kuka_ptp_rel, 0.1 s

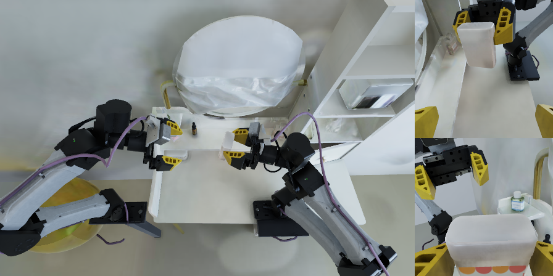R joints 30 25 27 -2 -44 6, 130 -102 309, 28 96 0, 95 -28 -10, 59. L joints -45 53 61 -39 38 23, 116 47 333, 4 -92 -39, -100 -2 -6, 83. Camera -172 -37 878, 50 0 -87, -1 -100 -1

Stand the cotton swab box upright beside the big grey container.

R: PTP_REL {A1 2.00, A2 0.05, A3 3.51, A4 -6.74, A5 4.82, A6 -0.70}
R: GRIP(36.6)
L: PTP_REL {A1 0.28, A2 -1.04, A3 -0.09, A4 -0.52, A5 -0.50, A6 0.04}
L: GRIP(84.0)
